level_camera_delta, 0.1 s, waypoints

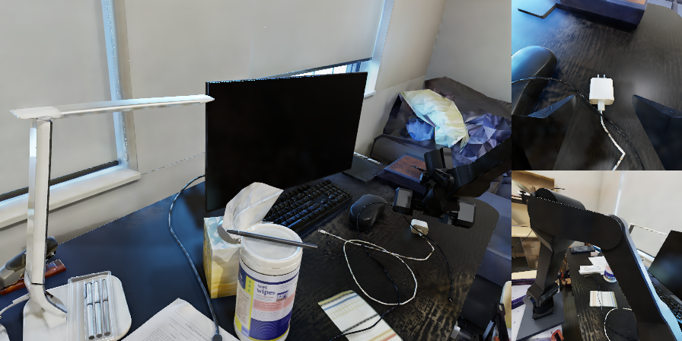R 503 513 821, 24 74 63, 94 -2 -34, 68. Camera 591, 4 45 89, 100 -8 0

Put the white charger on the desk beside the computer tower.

done
